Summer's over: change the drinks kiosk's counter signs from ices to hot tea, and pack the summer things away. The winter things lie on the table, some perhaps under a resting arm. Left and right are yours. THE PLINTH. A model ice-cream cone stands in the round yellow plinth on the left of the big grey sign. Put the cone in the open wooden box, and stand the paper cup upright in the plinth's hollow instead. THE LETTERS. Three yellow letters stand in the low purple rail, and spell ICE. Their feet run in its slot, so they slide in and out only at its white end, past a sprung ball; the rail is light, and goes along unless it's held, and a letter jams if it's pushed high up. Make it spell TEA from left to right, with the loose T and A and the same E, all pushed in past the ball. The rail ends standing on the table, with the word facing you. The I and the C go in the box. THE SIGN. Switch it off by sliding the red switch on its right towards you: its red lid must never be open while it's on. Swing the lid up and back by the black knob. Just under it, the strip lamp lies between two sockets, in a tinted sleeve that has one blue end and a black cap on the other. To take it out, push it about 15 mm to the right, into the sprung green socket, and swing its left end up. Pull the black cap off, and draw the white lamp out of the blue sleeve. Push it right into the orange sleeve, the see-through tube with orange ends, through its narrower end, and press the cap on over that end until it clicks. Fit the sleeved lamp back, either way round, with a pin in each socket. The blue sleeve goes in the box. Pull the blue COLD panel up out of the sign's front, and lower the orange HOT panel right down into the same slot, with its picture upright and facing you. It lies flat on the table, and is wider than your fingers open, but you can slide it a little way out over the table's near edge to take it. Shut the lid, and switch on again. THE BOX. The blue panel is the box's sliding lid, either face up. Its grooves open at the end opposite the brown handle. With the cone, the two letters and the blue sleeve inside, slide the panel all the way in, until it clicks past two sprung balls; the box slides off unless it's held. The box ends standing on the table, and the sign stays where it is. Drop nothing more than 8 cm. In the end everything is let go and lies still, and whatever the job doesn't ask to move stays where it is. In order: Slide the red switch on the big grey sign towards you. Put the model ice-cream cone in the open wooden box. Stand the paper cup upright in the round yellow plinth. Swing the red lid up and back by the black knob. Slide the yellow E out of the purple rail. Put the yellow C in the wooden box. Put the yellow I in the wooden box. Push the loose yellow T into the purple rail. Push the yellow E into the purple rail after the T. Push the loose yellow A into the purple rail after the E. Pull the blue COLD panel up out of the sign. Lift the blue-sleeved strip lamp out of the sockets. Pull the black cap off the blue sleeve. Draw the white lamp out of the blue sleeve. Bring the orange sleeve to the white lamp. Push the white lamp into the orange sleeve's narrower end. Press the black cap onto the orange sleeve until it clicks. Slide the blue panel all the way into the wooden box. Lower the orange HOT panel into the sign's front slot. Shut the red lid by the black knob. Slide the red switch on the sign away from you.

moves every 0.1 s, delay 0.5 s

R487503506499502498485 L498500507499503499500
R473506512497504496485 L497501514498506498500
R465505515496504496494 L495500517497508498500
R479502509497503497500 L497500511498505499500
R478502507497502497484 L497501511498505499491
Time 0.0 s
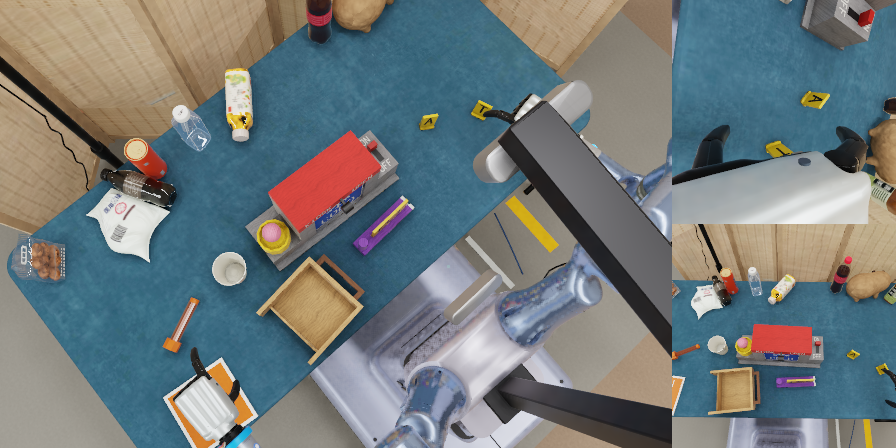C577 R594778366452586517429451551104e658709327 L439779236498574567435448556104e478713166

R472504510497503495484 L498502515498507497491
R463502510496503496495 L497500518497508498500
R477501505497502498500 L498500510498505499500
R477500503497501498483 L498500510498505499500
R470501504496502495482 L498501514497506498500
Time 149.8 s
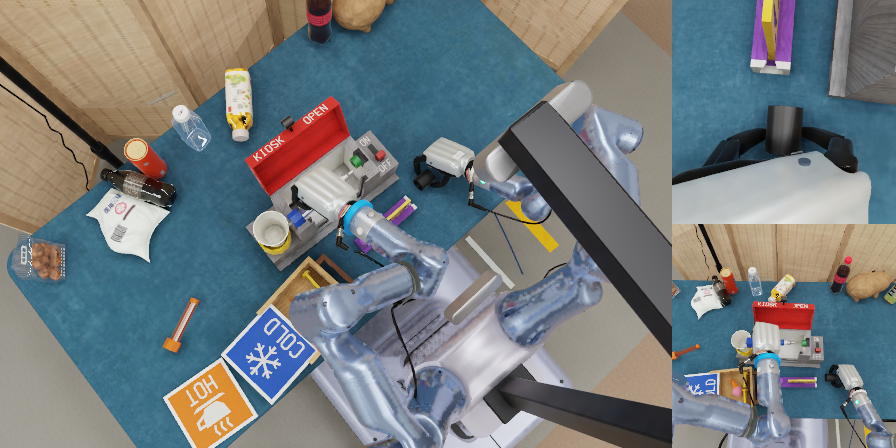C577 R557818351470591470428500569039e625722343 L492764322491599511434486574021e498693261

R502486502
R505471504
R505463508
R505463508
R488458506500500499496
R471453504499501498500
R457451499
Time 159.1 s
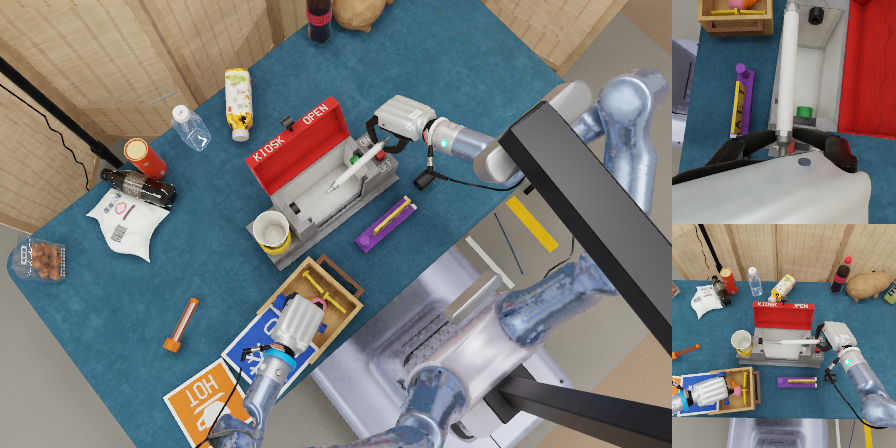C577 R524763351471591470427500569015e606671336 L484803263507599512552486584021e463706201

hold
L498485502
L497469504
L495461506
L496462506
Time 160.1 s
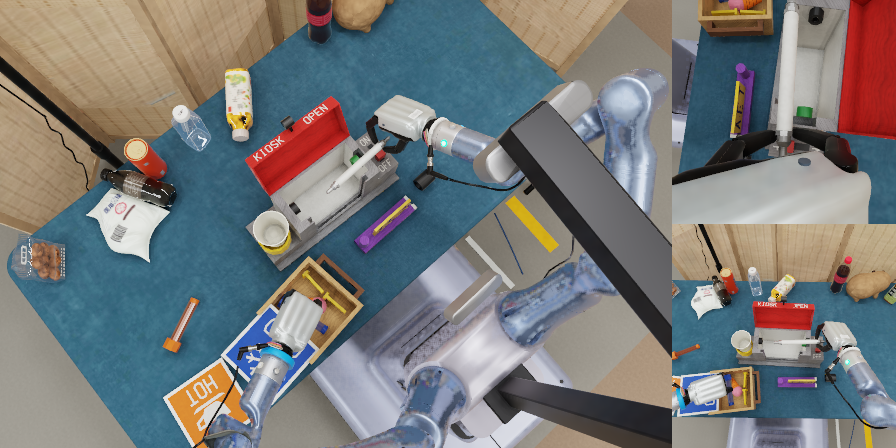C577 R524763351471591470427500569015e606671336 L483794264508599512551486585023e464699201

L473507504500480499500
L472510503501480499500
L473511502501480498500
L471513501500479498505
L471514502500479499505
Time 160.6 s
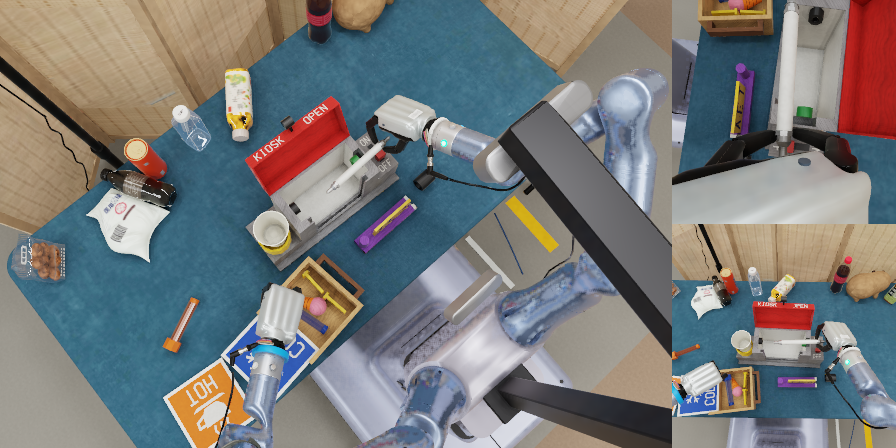C577 R524763351471591470427500569015e606671336 L473789268500599514526486595025e465694196

L471515501501480498505
L471515500501480498500
L469514500501480500500
L470514500501479499500
L470513500501479499500
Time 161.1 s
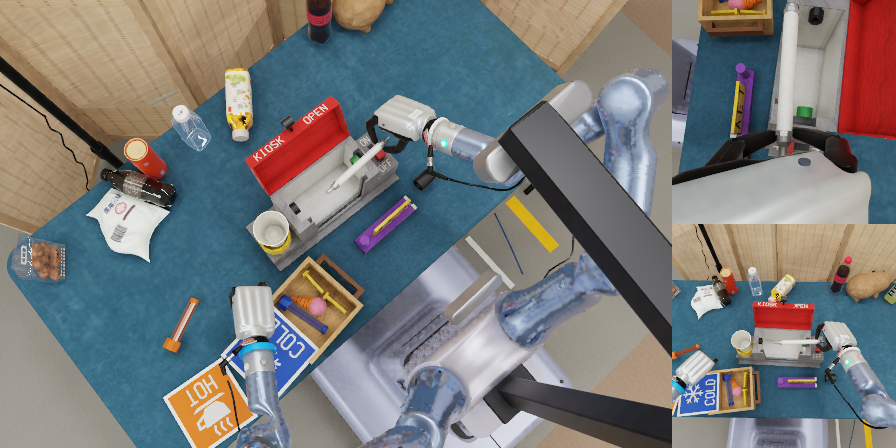C577 R524763351471591470427500569015e606671336 L457794269494599514491485599026e465701193

L471511501501480500500
L472509501501480500500
L473509500501480500500
L474507500500480500500
L476505501500481499500
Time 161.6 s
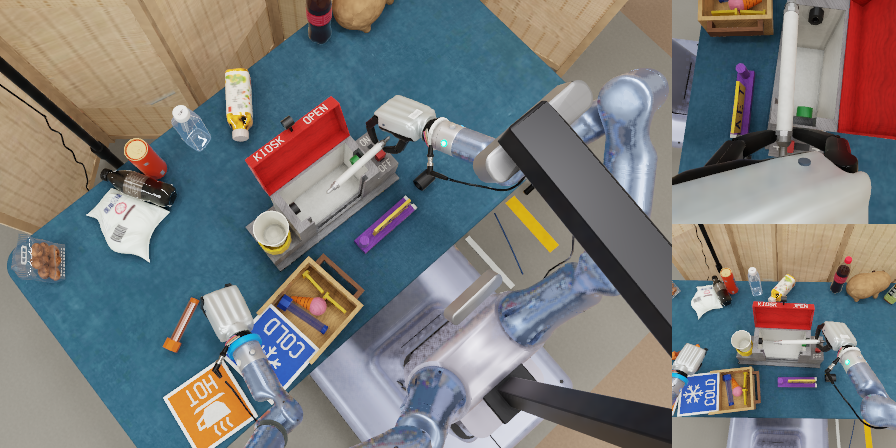C577 R524763351471591470427500569015e606671336 L441801268490599512457485589027e464711195

L486502502501488499500
L488501501500490500500
L486501500499488500500
L486499502500488500500
L493500502501493500500
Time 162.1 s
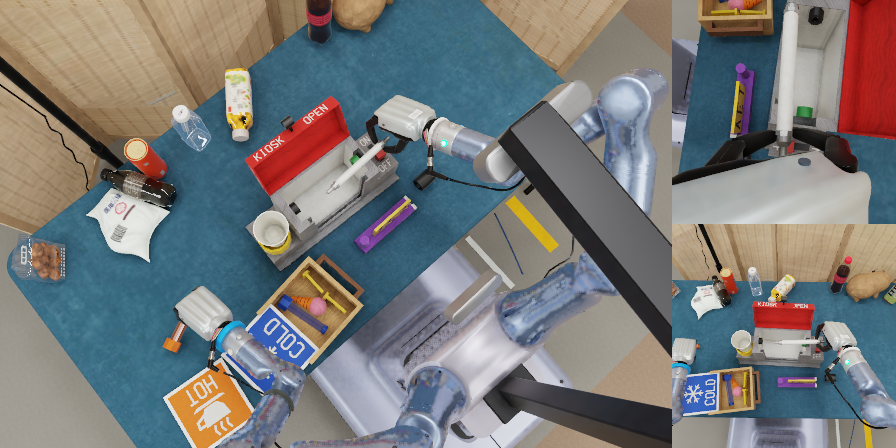C577 R524763351471591470427500569015e606671336 L426806267486599507428485568027e464720204

L494500501500494500500
L493499500500493500500
L493498502500493500500
L494499501500494500500
L494499501500494500500
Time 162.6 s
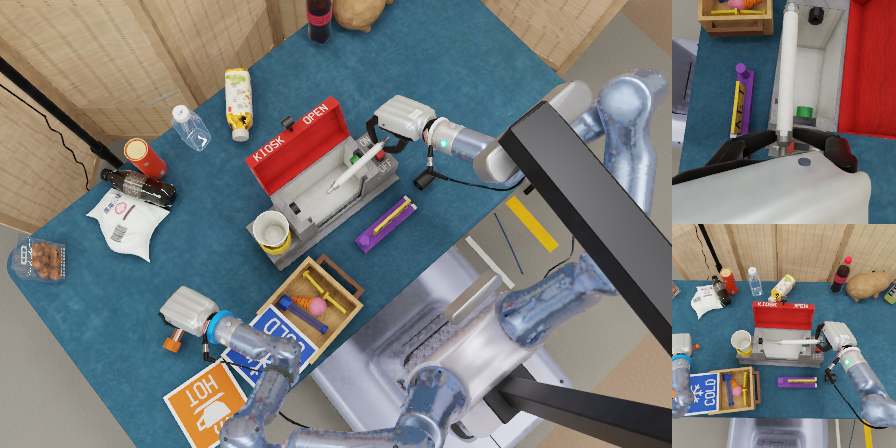C577 R524763351471591470427500569015e606671336 L419806267485599504416486553027e465722210

L493499501499494500500
L497499502500496500500
L500499502
hold
hold
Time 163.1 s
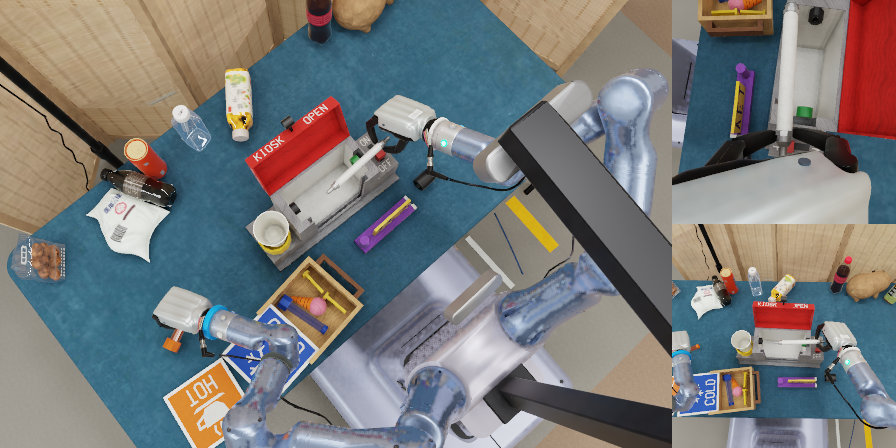C577 R524763351471591470427500569015e606671336 L416806267485599502411486543027e465723214

hold
hold
hold
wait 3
L496510493
L493520487
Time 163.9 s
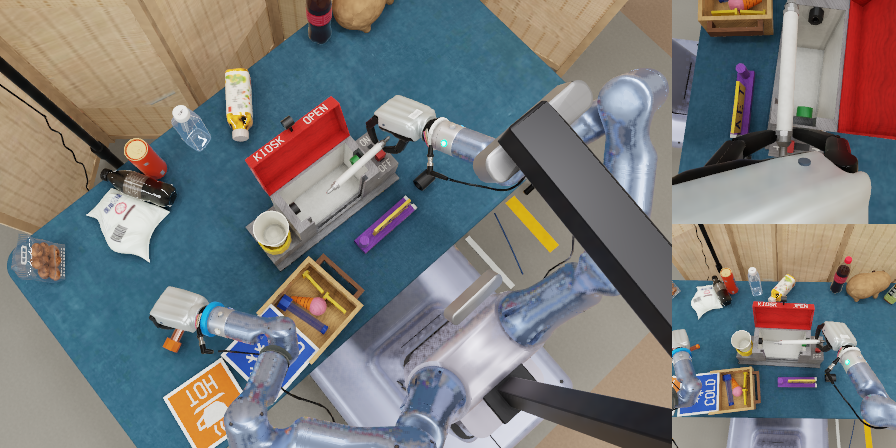C577 R524763351471591470427500569015e606671336 L414805267485599501409486539027e466724216

L493525485
L496523490
L498521496
L499521497
L500514499
L500508498
L499503499499501500470
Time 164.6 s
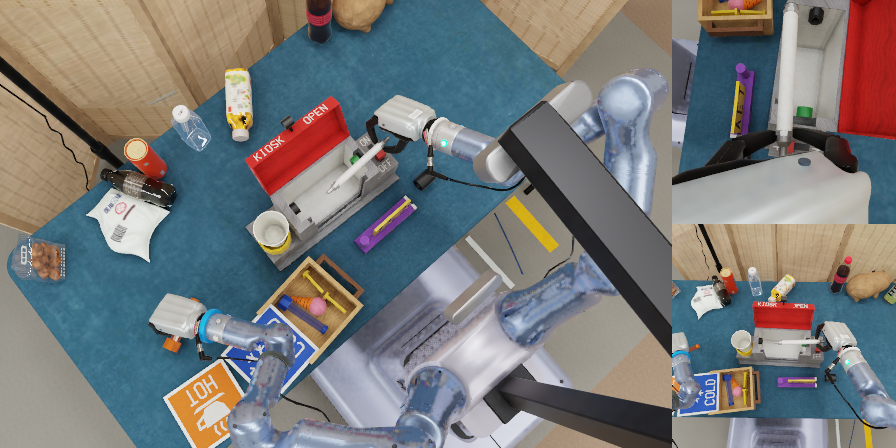C577 R524763351471591470427500569015e606671336 L412812263485599501409486538027e467728215

L500502498499500500470
L500501498500500500484
L500501499500500500484
L500501499499500500484
L500492499
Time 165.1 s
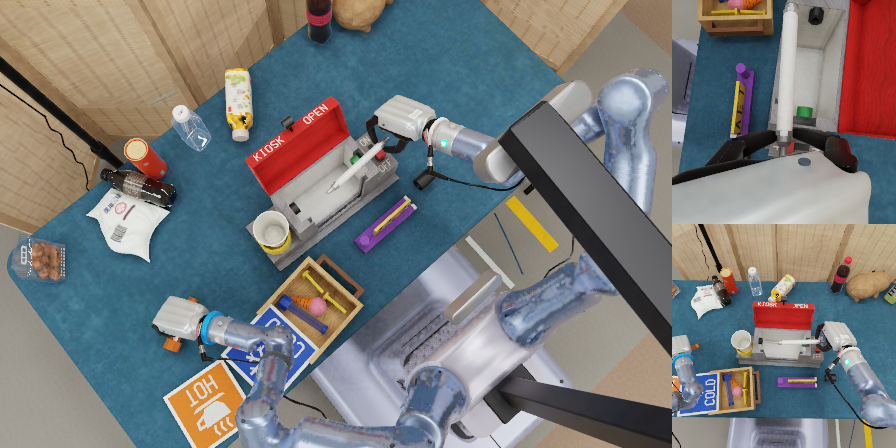C577 R524763351471591470427500569015e606671336 L411819263485599501409486539024e469733216

L500483499
L497469499
L496462499
L497474500
L498490499
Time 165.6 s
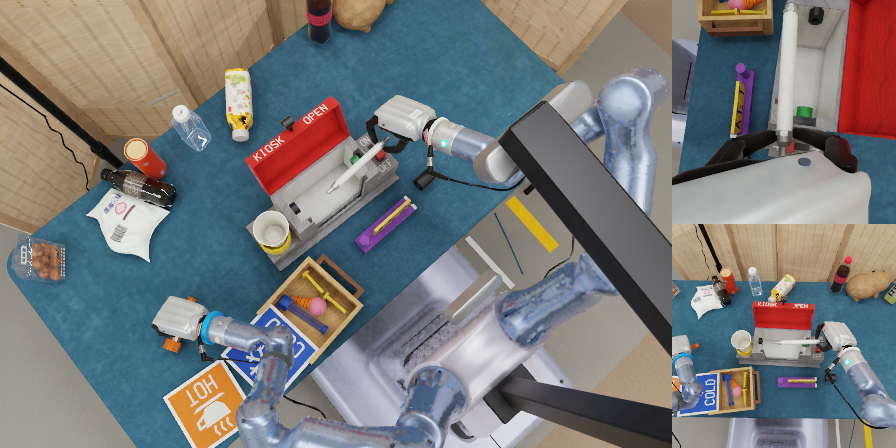C577 R524763351471591470427500569015e606671336 L412819263485599500409486539021e469732215

L500500499
L498499499
L498499498
L499499499
L499499499
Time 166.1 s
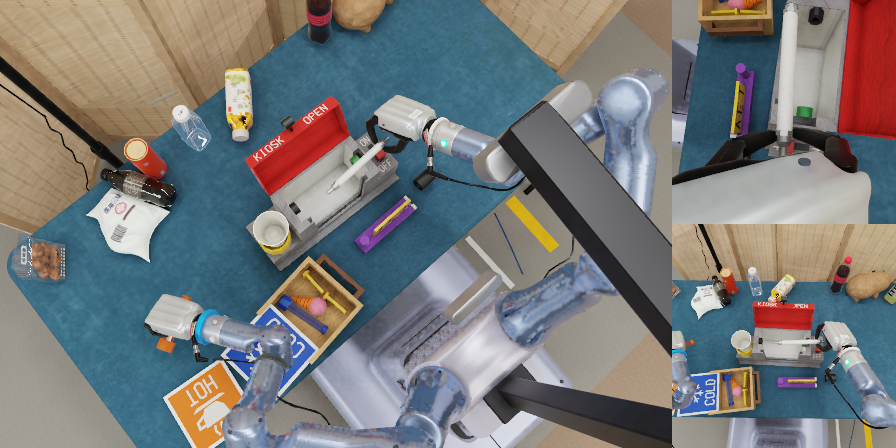C577 R524763351471591470427500569015e606671336 L412807263485599501409486539021e465724213

L498499499
L498499499
L498499499
L498499499
L498499499
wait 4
R494502493 L507494512500502500490
R488504486 L513489524500504499490
R485506479 L517485533501505498490
R490504487 L510490520
R496502495 L511487517500502499490
L515482519499503499490
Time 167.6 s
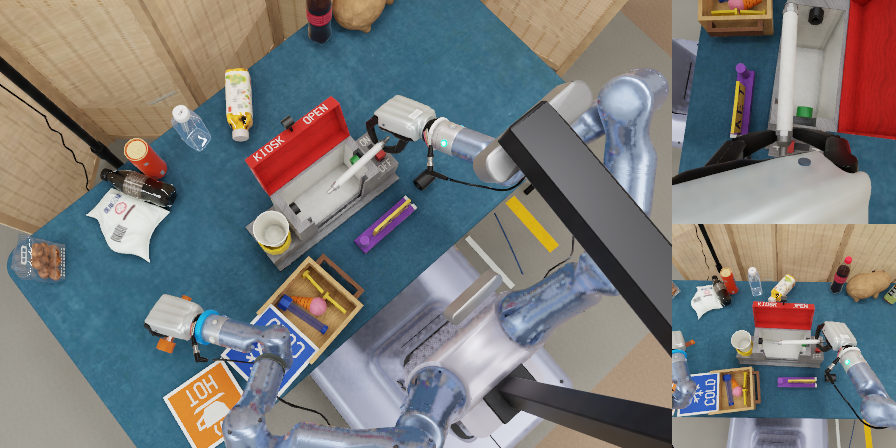C577 R524763351470591470428499569015e606672336 L412806263485599500409486539021e465723214

L518477527501505499490
L511486516
L512484512501502500490
L517479512500503499490
L521473518501505499490
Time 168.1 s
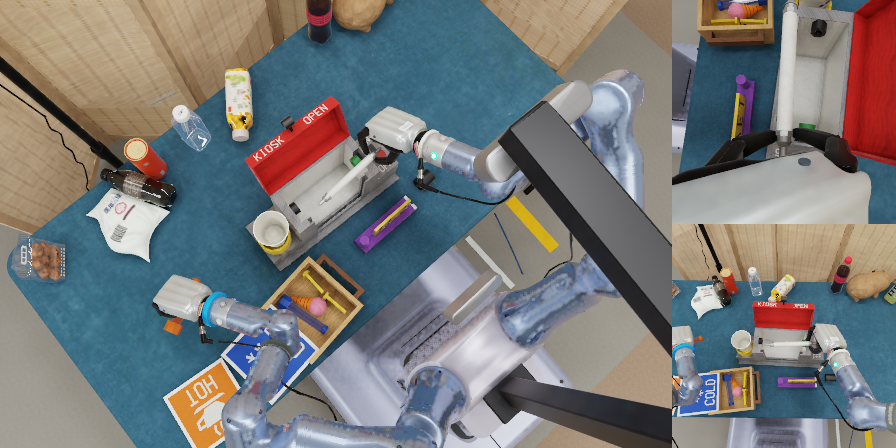C577 R520764345471591469427500569015e600673336 L418800274487599500411489545021e465719219

L512483511501503499490
L515483509501503499490
L521479509501504499490
L525473514502506500490
L514483507501503500490
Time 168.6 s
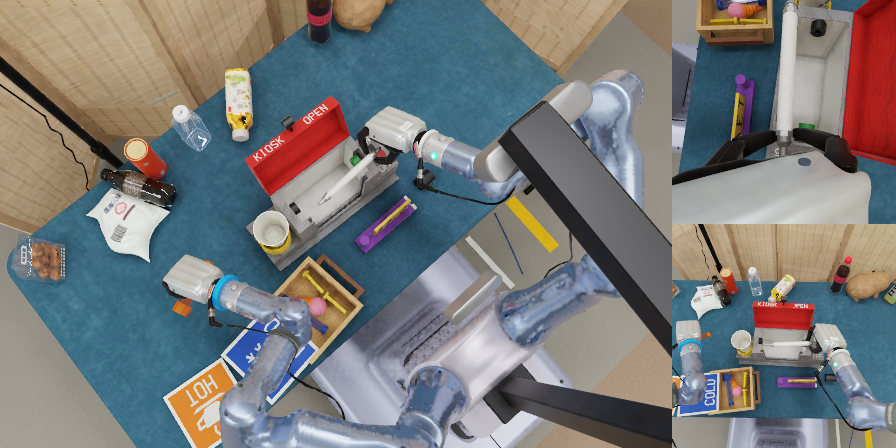C577 R520764346471591470427500569015e600674336 L426791282489599501414490551021e465713222

L517485506501503500490
L524482507501504500490
L529478512501506500490
L517486507
L519488507501503500490
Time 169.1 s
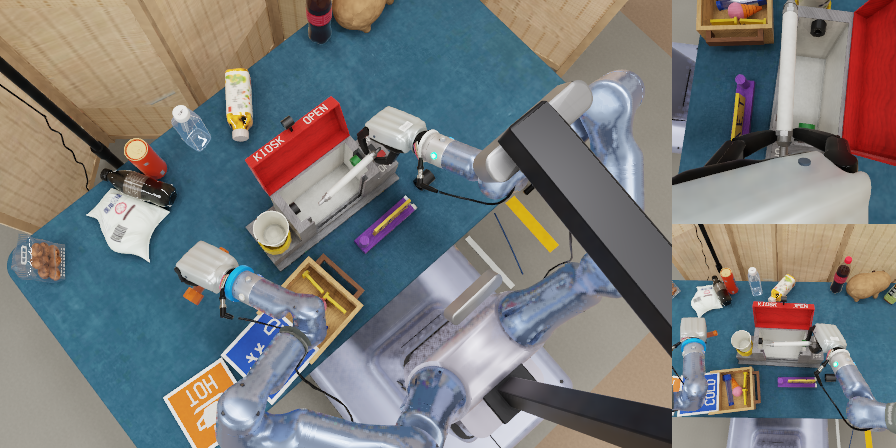C577 R520764346471591470427500569015e600674336 L435781288490599504418490557021e465706224

L526487509501504500490
L532483513502506500490
L520490508501503500490
L521494509501503500490
L528493512501504500490
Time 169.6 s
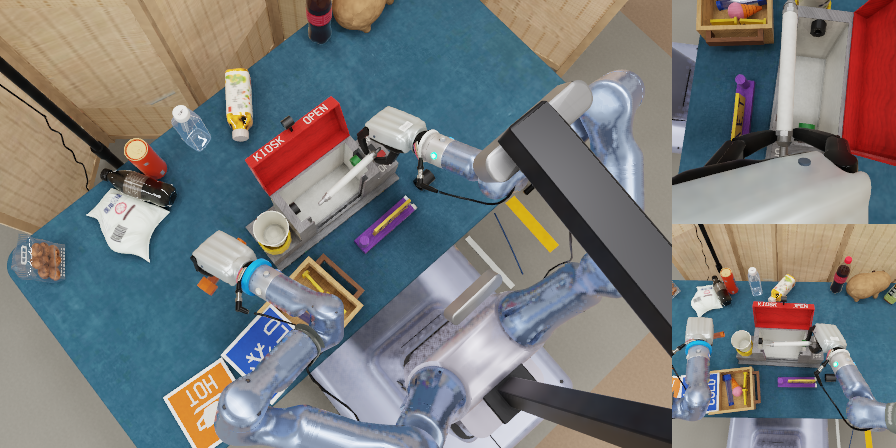C577 R520764346471591470427500569015e600674336 L445773291491599505422489562021e467701227

L536491516501506499490
L522494510501504499490
L520496511501504500490
L522497513501504501490
L525497516501505500490
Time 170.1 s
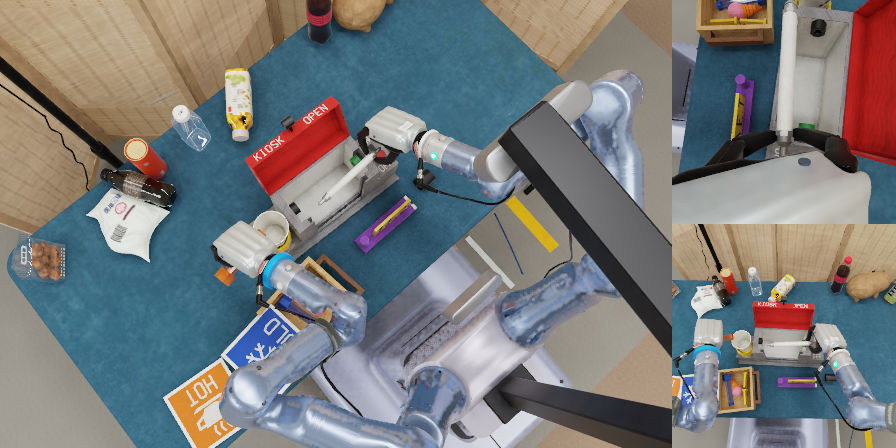C577 R520764346471591470427500569015e600674336 L457767296490599508426488566021e469699232

L519498512500503500490
L513498508
L511500507500501500490
L509500506
L509500506
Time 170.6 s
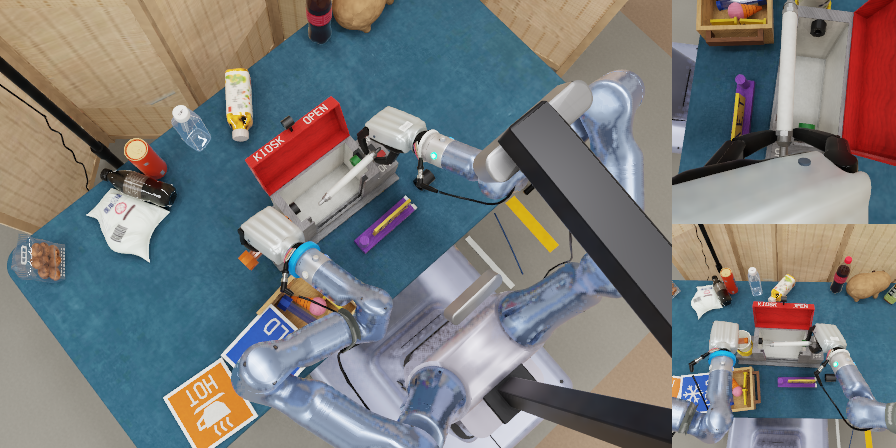C577 R520764346471591470427500569015e600674336 L469764303491599510432487572021e473700240

L508500505
L507500505
L507500505500501500490
L507500505
L506501504
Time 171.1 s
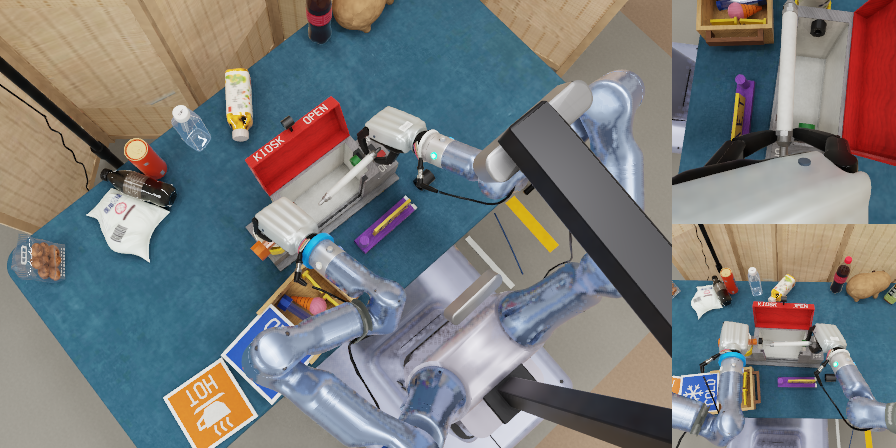C577 R520764346471591470427500569015e600674336 L475764307491599510434486574021e477700246

L503501502
hold
hold
hold
R499500498500503500490 L502500501500503500490
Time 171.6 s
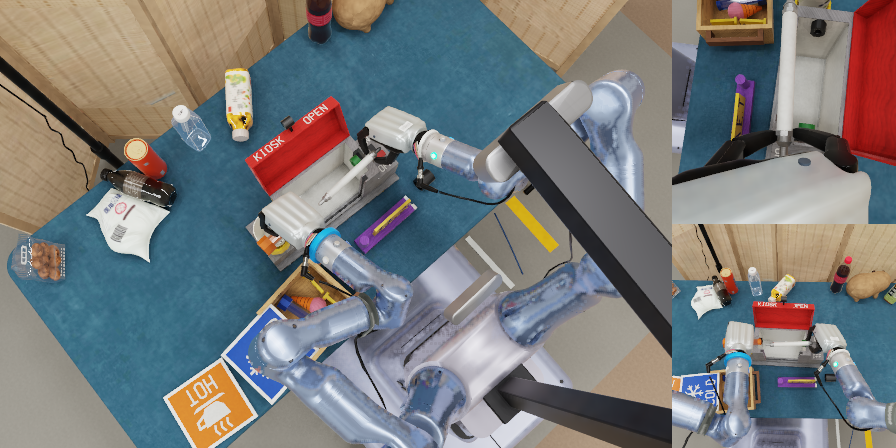C577 R520764346471591470427500569015e599674336 L478764309491599510434486574021e479700248

R498500497500505500490 L502500502500505500490
R496500494 L503500503501503500490
R496500494 L504500503
R496500495 L505500504
R495500495 L505500504
R494500495 L505500504
R495500495 L505500504
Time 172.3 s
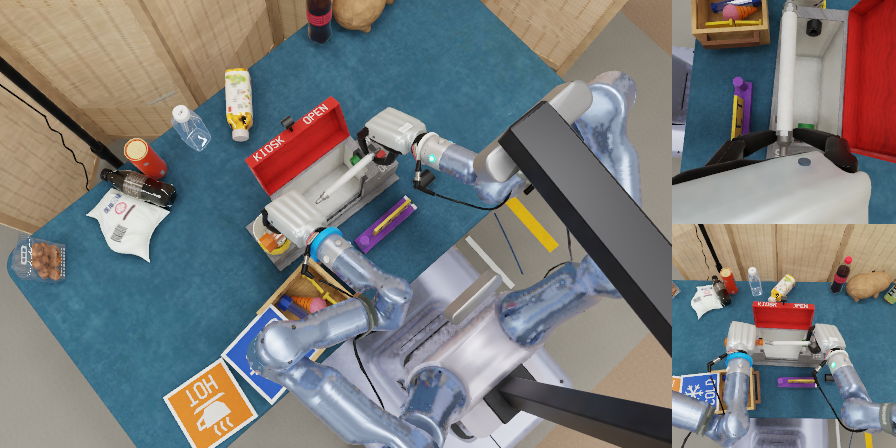C577 R519764345469591471430499572015e597674335 L479764310491599511437486577021e479700248

R495500496 L505500504
R494500494 L506500505
R494500493499499500491 L506500504
R496500495 L505500504
R495500495 L505500504
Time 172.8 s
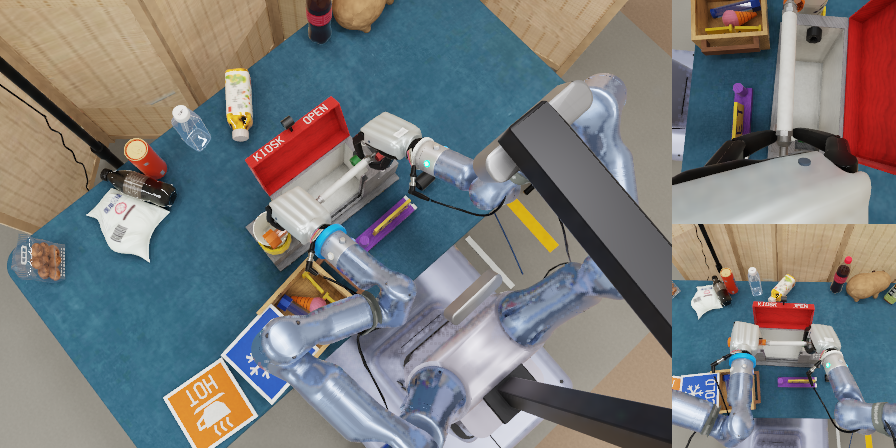C577 R517764343469591471431499572015e594674334 L481764312491599511437486577021e480701250

R500500500 L500500500
R500500500 L500500500
hold
hold
hold
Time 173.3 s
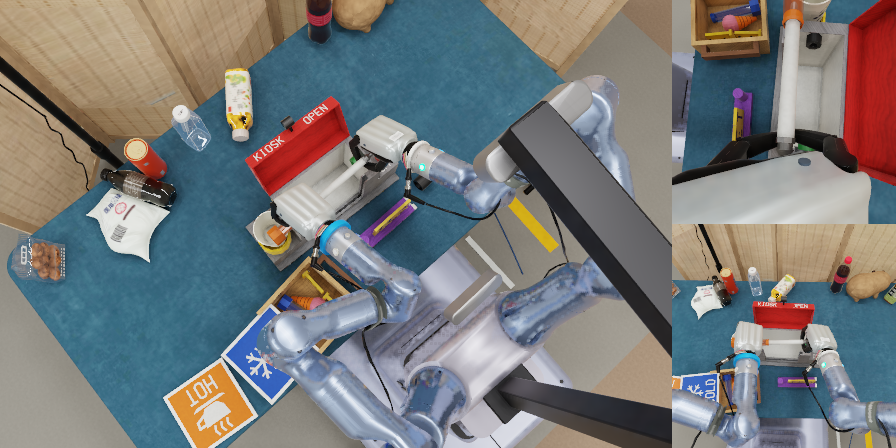C577 R515764341470591471430500572000e592674334 L483764314491599511437486577021e482701252

hold
R500502500
R499504500
R499506500
R499506501
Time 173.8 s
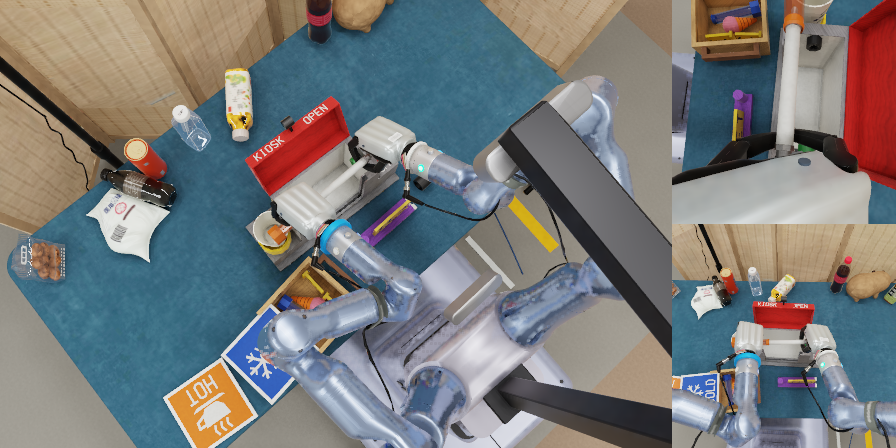C577 R514764340470591470430500572000e591675334 L483764314491599511437486576021e482701252

R499506500 L501500501
R497504500 L502500501
R496503498 L503500502
R496501497 L503500503
R496500496 L504500504
R495499496 L504500503
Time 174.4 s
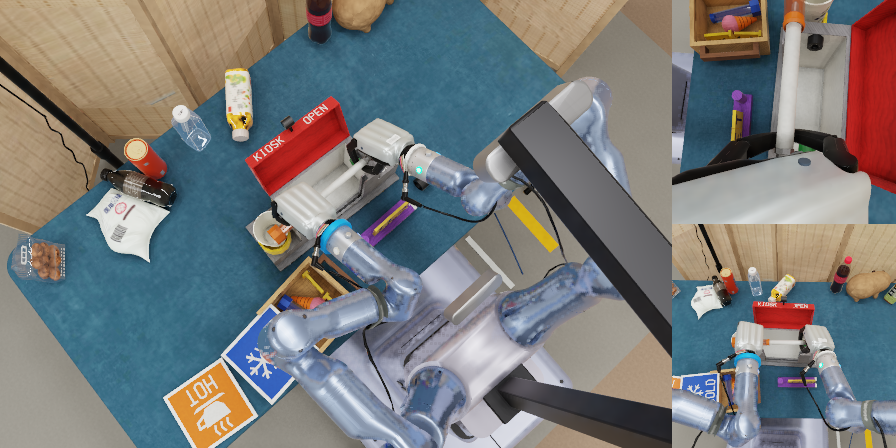C577 R514766340470591470430500572000e590676334 L483764314491599512437486577021e482701252

R495500496 L504500503
R495500496 L503500503
R495500496 L504500503
R495500496 L503499503
R497500497 L502499502
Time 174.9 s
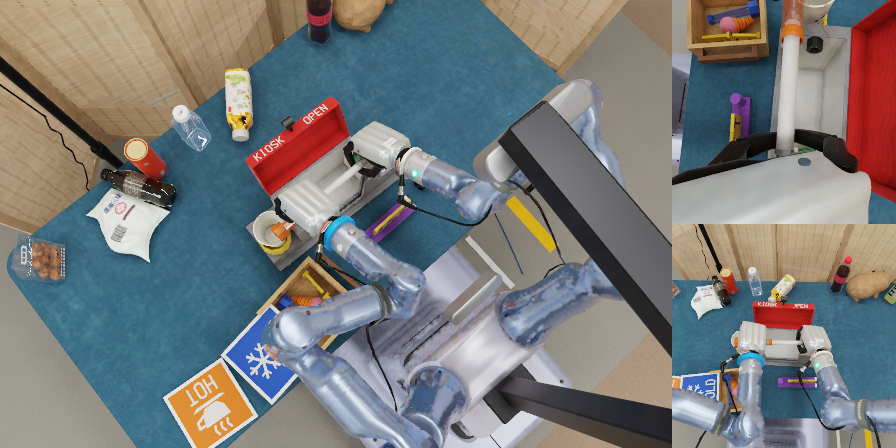C577 R512767339470591470430500572000e587678334 L485764316492599512438486577021e484702253

hold
hold
hold
hold
R500500500500500500532
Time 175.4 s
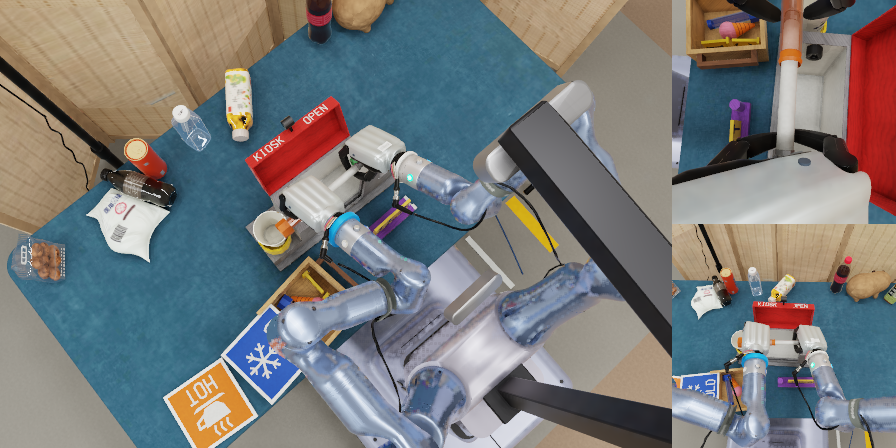C577 R509767337470591470430500572000e585678333 L487764317492599512438486577021e486702255

R500500500500500500532
R500500500500500500519
R500500500500500500505
hold
hold
hold
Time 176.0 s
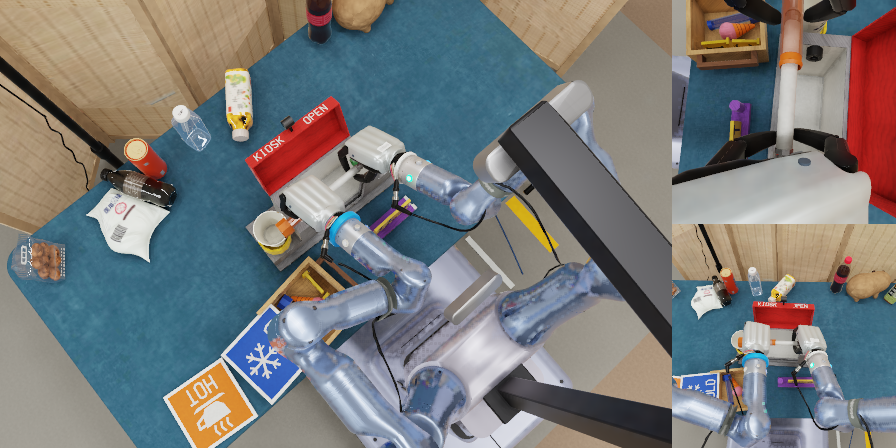C577 R509767337470591470430500572016e584678332 L487764318491599512437486577021e486702255

R501494501
R502488502
R501490501500500500472
R500496500500500500472
R501500499500500500490
R501500499500500500490
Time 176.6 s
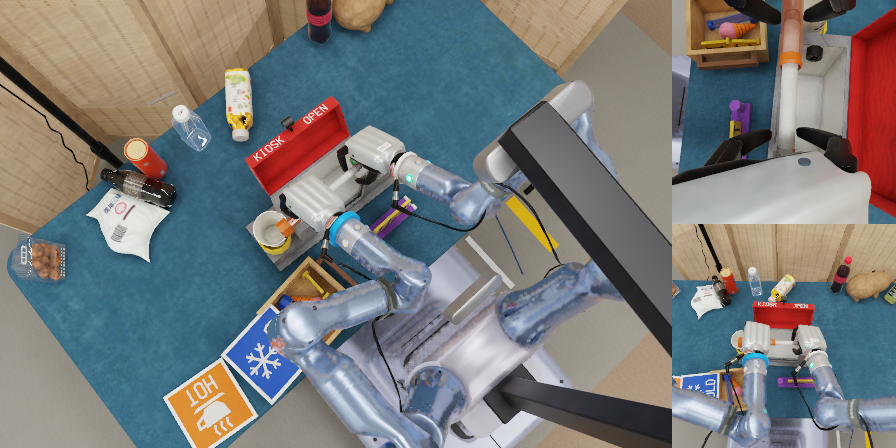C577 R509767337470591470430500572025e585678332 L487764317491599511437486577021e486702255

R500500499500500500490
hold
hold
hold
hold
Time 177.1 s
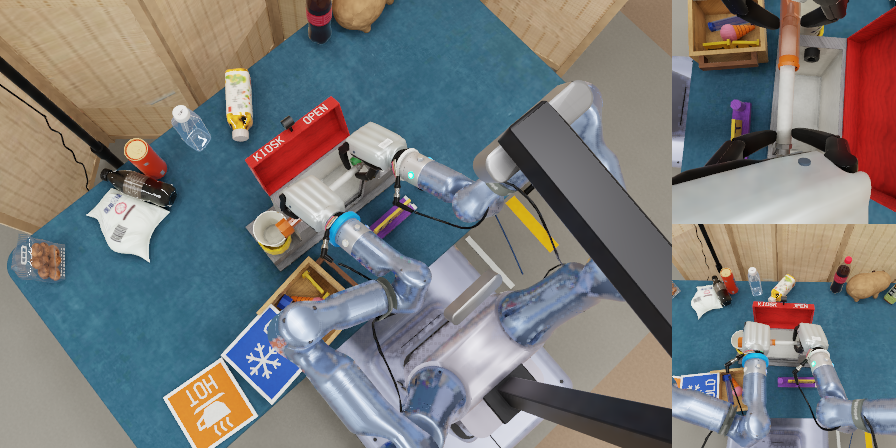C577 R510764337470591471431500572015e586675332 L487764317491599511437486577021e486702255

R500501498 L501501501
R499501497499500500490 L502501501
R497501495 L504500503
R494500494 L505500504
R495500495 L504500503
R496500495 L505500504
R495500494 L505500505
R496500494 L505500504
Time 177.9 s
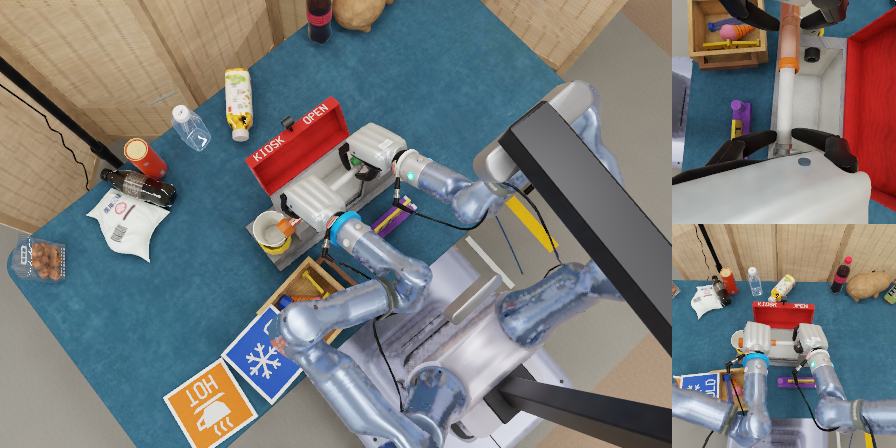C577 R510764337469591471431500572015e586675332 L488764318491599511437486577021e486702256

R496500495 L505499504
R495500494 L505499505
R496500495 L504500504
R496501495 L505500504
R495501494 L506500505
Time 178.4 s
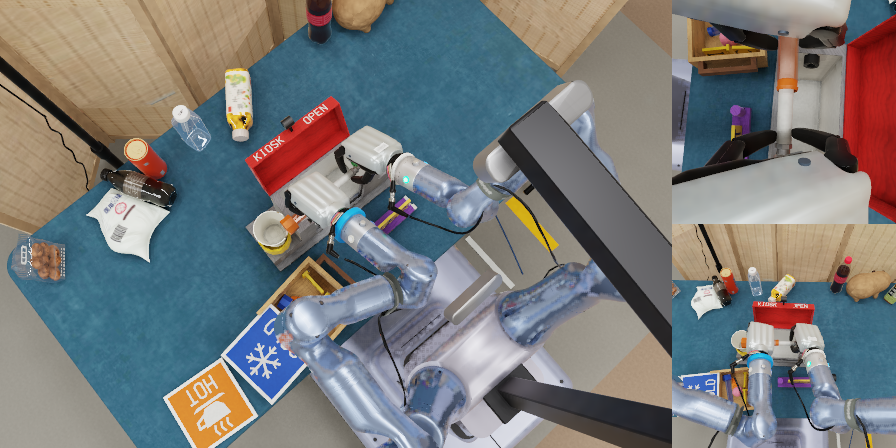C577 R507764335469591471431500572015e583676331 L490764319491599511437486577021e489703257

R496500495 L505499504
R499501497 L502499502
hold
hold
hold
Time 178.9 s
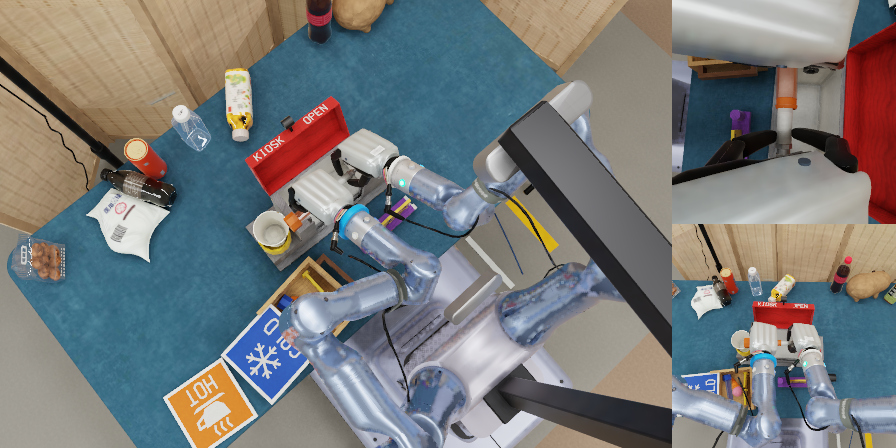C577 R505764333469591471431500572015e582676330 L491764321491599511437486576021e490703259

R500501499499499500520
R500500499499499500520
R500500499500500500515
R500499502501501500505
hold
hold
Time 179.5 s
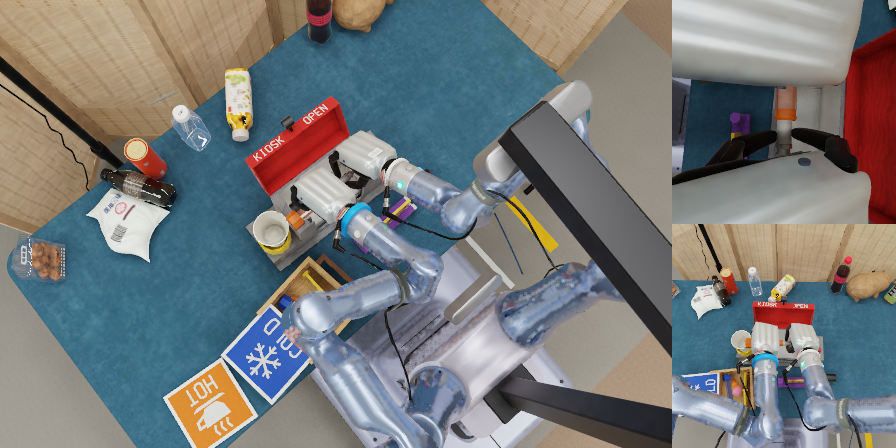C577 R505764333469590471431500572015e581676329 L492764322491599511437486577021e491703259

R500499502
R511495511
R522490521
R517493518
R518497517
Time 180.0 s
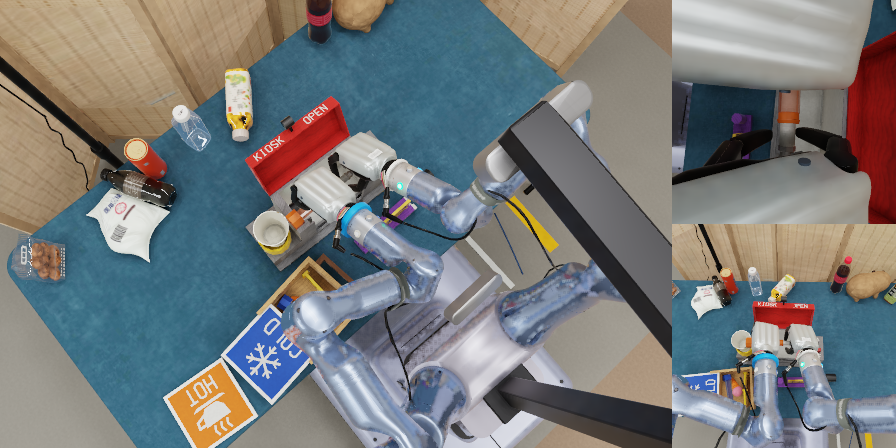C577 R505764332470590470430501572024e581676329 L492764322491599512437486577021e491703259

R523499518
R529499526
R527508520501500500513
R527518514501500500513
R529525512501501499508
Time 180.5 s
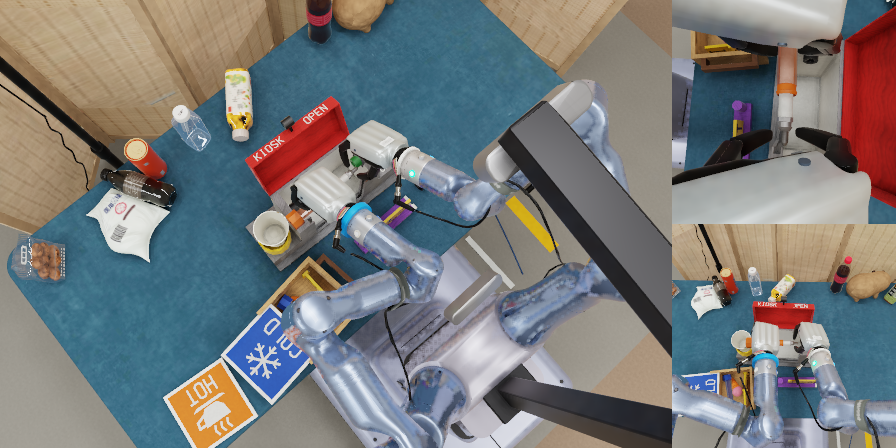C577 R510762337469590470431500572024e589674332 L492764322491599512437486577021e491703259

R520518508
R518519505500500500511
R519524504500499500511
R526532505500500498507
R518521504
